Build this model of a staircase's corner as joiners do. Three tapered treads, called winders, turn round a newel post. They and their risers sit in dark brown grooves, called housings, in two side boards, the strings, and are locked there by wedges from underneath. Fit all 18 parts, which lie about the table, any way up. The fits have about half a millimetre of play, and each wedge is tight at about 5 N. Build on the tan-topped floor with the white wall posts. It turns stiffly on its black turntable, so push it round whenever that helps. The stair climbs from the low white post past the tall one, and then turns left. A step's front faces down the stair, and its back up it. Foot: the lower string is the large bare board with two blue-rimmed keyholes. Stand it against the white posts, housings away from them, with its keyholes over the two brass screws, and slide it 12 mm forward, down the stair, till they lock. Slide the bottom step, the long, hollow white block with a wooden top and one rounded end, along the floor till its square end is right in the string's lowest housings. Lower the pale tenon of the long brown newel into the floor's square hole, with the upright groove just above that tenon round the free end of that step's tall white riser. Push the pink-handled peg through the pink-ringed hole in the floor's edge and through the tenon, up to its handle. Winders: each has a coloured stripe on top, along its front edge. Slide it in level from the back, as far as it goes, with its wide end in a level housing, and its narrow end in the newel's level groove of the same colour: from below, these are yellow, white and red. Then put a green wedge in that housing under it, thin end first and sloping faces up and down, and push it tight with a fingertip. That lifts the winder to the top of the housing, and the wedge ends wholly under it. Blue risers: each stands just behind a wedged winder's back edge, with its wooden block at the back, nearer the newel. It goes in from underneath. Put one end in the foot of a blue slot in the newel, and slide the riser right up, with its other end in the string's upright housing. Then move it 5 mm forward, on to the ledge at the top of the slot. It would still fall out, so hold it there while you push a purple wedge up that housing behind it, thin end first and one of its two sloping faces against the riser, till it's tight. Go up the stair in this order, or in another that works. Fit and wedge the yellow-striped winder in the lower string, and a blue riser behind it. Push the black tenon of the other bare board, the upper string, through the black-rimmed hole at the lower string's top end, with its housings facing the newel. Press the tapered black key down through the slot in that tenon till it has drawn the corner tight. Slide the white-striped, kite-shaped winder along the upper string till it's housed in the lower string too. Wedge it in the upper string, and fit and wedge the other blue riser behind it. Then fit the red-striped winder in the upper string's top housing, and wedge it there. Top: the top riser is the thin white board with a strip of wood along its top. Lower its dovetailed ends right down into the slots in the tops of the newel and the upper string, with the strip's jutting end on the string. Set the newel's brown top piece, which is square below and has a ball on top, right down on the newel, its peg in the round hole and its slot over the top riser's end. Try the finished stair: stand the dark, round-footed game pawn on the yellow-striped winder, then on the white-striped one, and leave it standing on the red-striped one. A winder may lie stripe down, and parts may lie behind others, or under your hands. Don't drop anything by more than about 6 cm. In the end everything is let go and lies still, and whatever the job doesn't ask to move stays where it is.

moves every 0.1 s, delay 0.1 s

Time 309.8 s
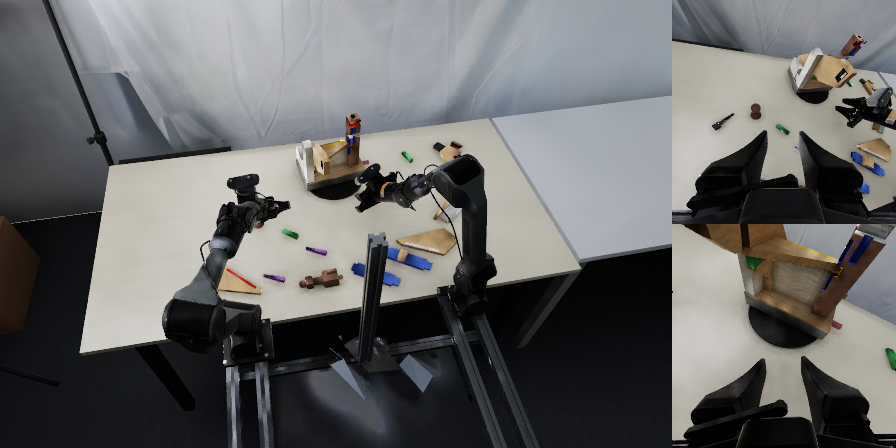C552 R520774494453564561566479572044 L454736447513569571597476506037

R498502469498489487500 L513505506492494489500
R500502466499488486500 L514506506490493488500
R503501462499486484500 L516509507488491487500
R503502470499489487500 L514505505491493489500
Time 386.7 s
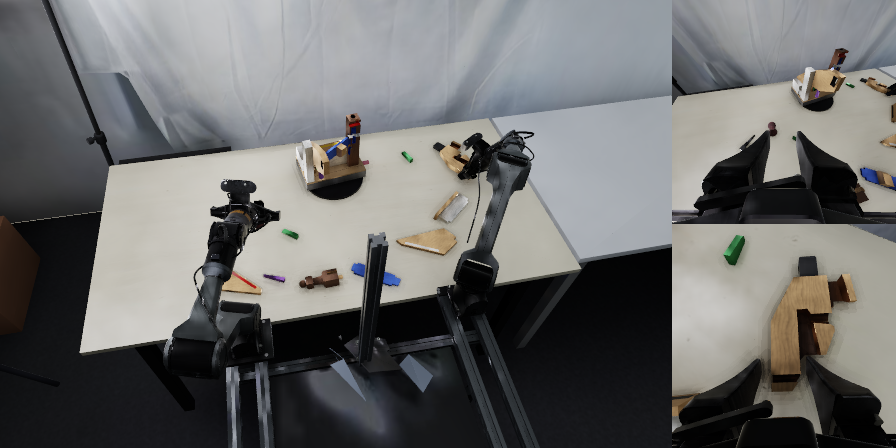C552 R610788531463586534569501572056 L447726442506552585600501492031

R502500501
R502500501
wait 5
R501501501500500499465
R500501500500500499465
R501500500500500499480
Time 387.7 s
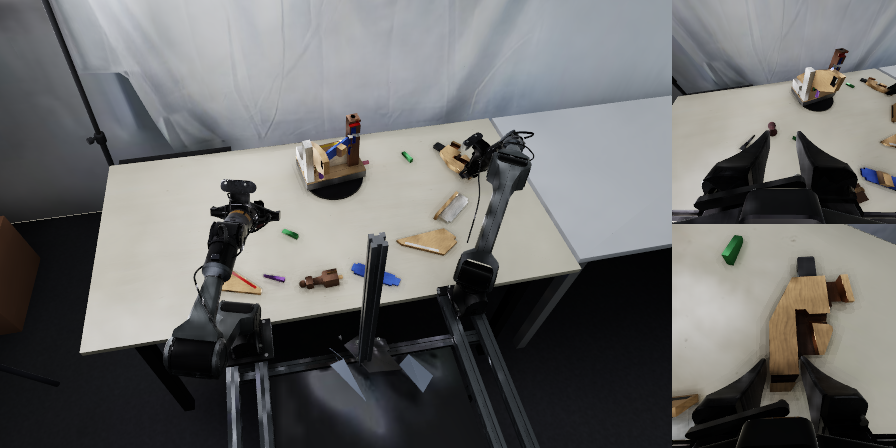C552 R611788532463586535570500572035 L447726442506552585600501492031

R501500500500500500488
R501500500500500500488
R500501500500500500488
R499487500 L497498504502502505505
R498473500501500500490 L494496508505503510505
R490464493502499500490 L493494512507504514500
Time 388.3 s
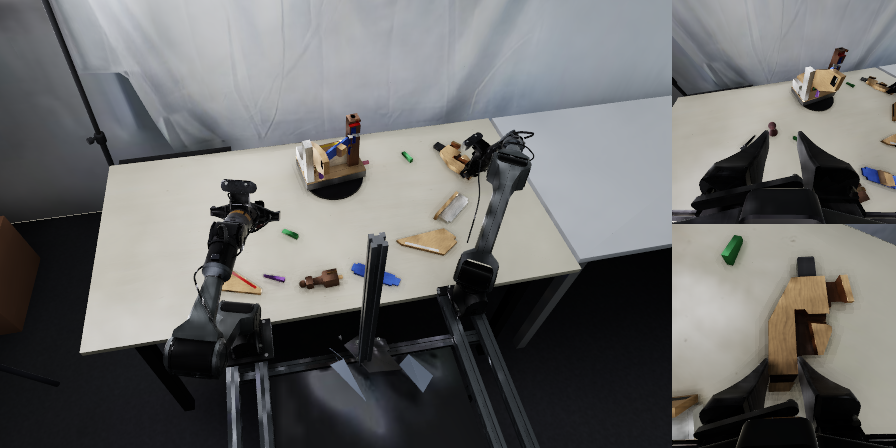C552 R611787532463586535570501571035 L446726442506552585599506490035

R483458485503497500490 L493493514508504515500
R481463482503497500490 L494494514508504514500
R478470477502496501490 L495495513507504514500
R475474474502496501490 L497494513507505514500
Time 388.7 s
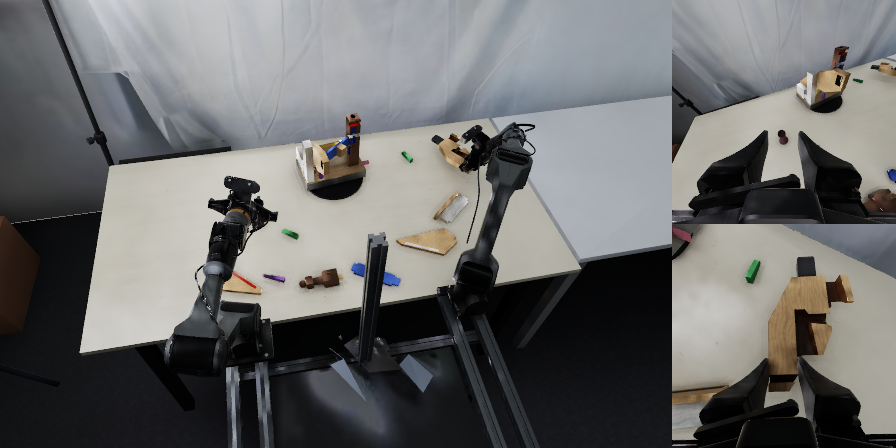C552 R605776527463586536568499573035 L444724446502545589597521487035

R473474472503496501490 L497494513507505515500
R473475471503496501490 L500494513507506515500
R475476470504496501490 L502495512507507515500
R475478468504496501490 L504495511506508514500
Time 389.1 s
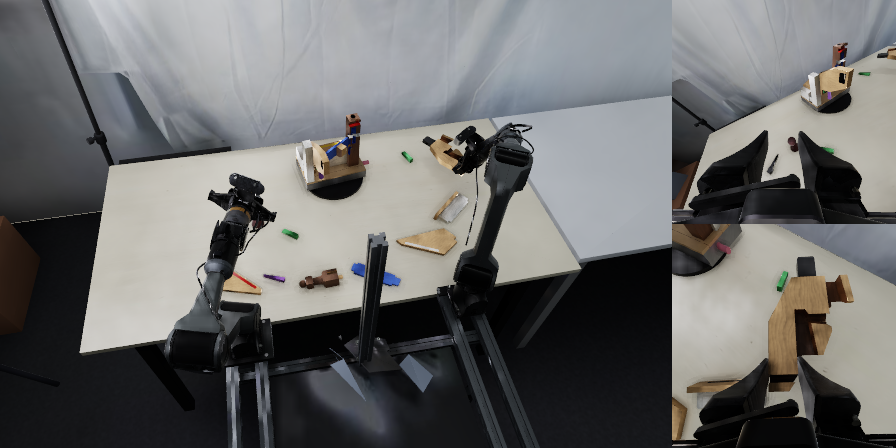C552 R596769516460585535564499577035 L443722449501539592592537484035

R483485479503498501490 L505497508504506509500
R484487478503498500490 L506497508504506509500
R482487474503498500490 L506498508505507509500
R478486467503497500490 L508497509506508511500
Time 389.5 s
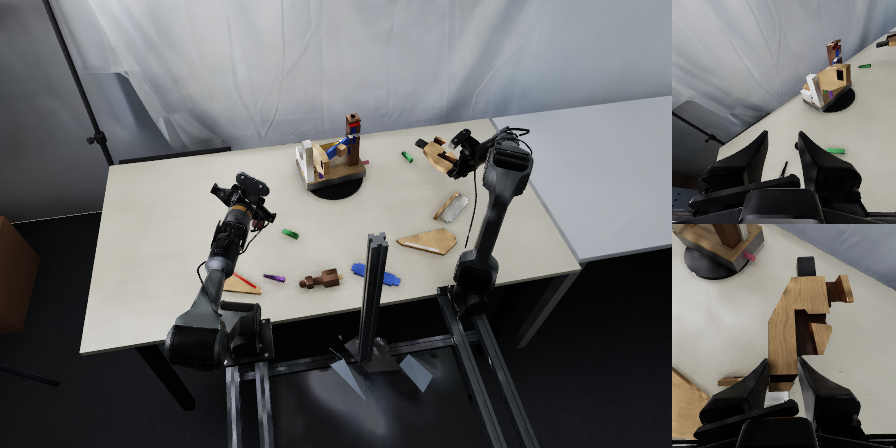C552 R591765509458584535562498578035 L445722451502536593586547480035

R484489477502498501490 L506497507504506509500
R484491476502498501490 L506497507504506509500
R481492472503498501490 L508497508505507510500
R477491466503497501490 L509497508506509511500
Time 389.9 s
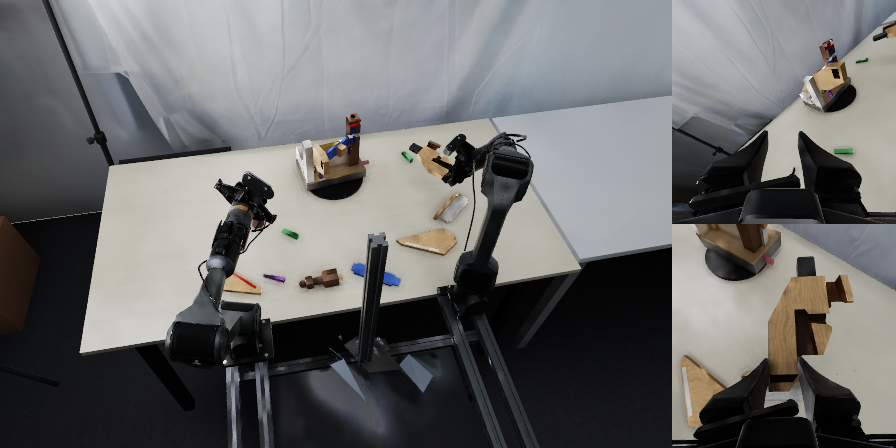C552 R585763500457583535560497580035 L446721452505532595578557476035

R471489470503495501490 L511497508506509512500
R467487474504495501490 L511498507506510513500
R466487478504495501490 L511498507506510513500
R465486480504495501490 L512498506506510513500
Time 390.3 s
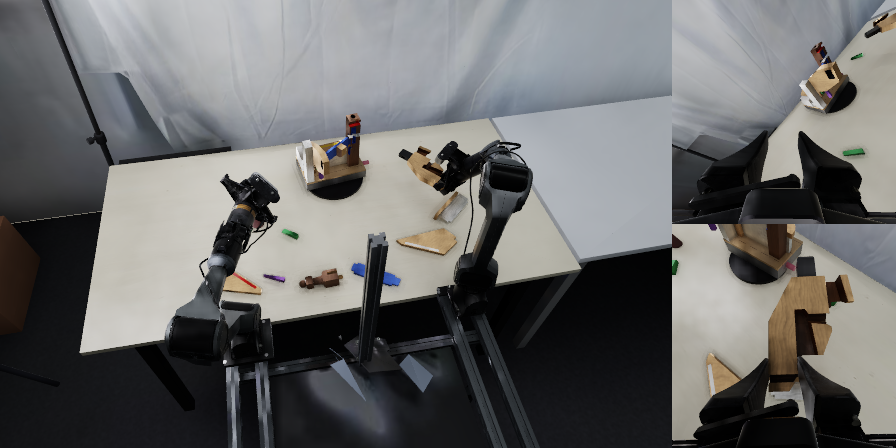C552 R574759489454581535555495583035 L450720454510527596566571473035

R464485481504494502490 L513499505506510512500
R462485481504494502490 L514499505506510511500
R475489487503497502490 L510500504504507506500
R476490485503497503490 L510500504503507506500
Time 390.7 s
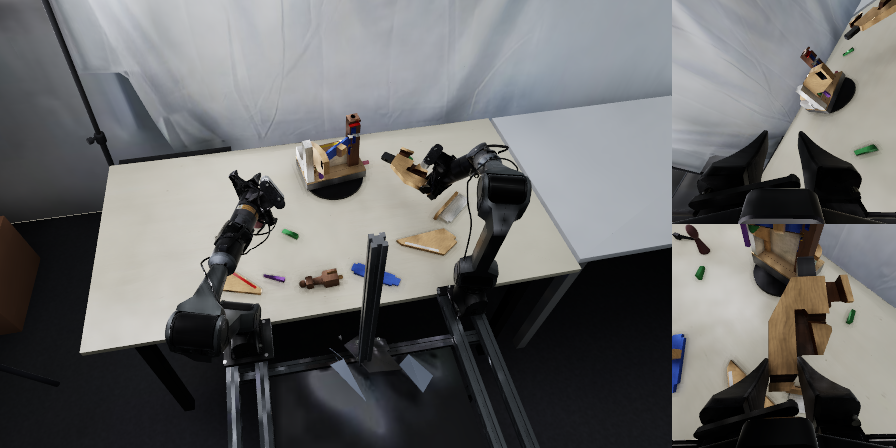C552 R562755483450580535547491588035 L453720455516523596552581472035

R473489481503497503490 L511500503504508507500
R467487477503495503490 L512501503505509509500
R476490483502497503490 L509501503504506507500
R478491481502497503490 L509501502504506507500
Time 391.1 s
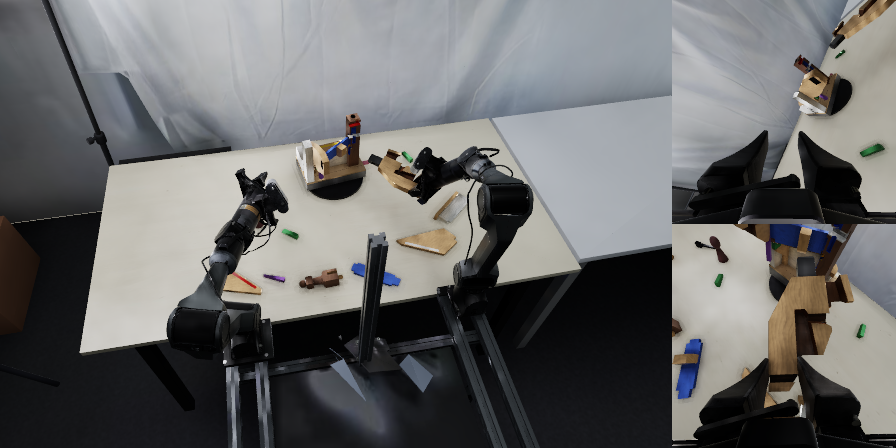C552 R553752477447577534542490590035 L457720456522520595542586472035

R476491477502496503490 L510501502504507508500
R471490472503495504490 L513501502505509508500
R479492480502496503490 L510501502504507506500
R481492478502496504490 L512503500504507507500
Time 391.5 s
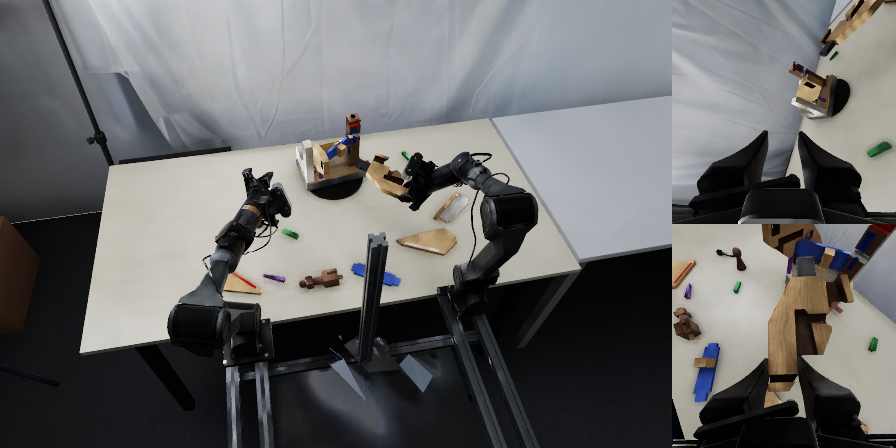C552 R546750470443576533537489592035 L460720456527518594533591473035

R479492474502496504490 L514504499504508508500
R475491468502495505490 L516505498504510509500
R482493477501497504490 L513503499502508505500
R484493476501496504490 L515504497503509506500
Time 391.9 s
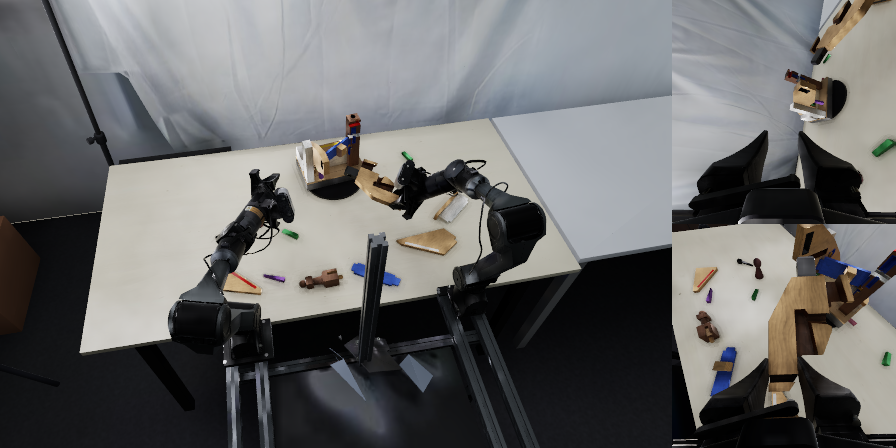C552 R538748461438573530531488594035 L464721455535517592520595475035

R484493472502495504490 L516506496503510506500
R480493465502494505490 L518507496503511508500
R486495475501496504490 L514506497502509506500
R488495474500496505490 L517508494503511507500
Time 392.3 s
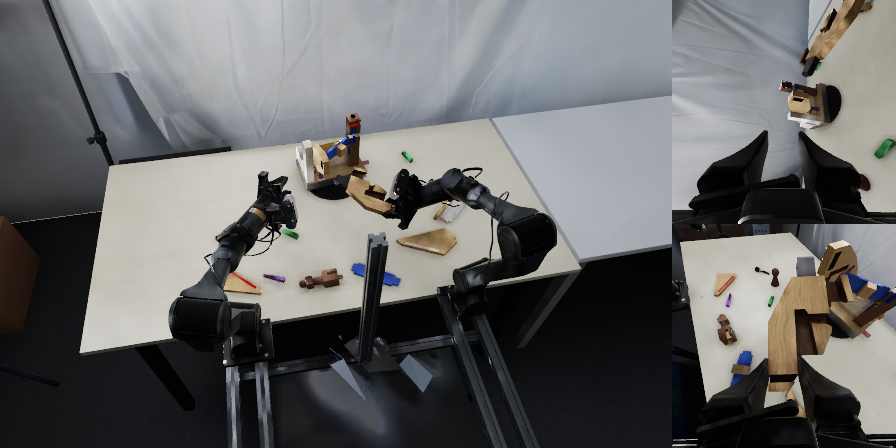C552 R532746451433570526524487596035 L468722454542517589510597476035

R488495470501495505490 L523510491504514509500
R490495475501496504490 L518509493504512507500
R495497486500499503490 L521510490504514508500
R499498497 L524511486504516509500
